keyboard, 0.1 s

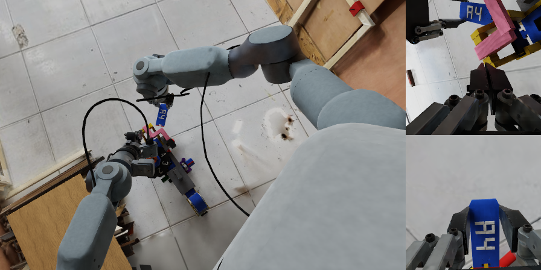R -141 1104 479, 1 100 8, 99 0 -16, 31. L -204 1026 358, 7 71 70, 0 70 -71, 2. Camera 1181, 0 95 32, 100 0 0

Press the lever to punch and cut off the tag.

R> d15 f2 s5 e7 x31 L> f3 s2
